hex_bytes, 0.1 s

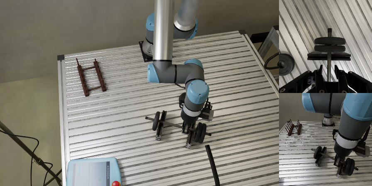R 207 1055 499, 0 100 1, -29 0 -96, 40. Camera 1126, 0 84 55, 100 0 0

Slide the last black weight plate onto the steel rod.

800800750800800800181
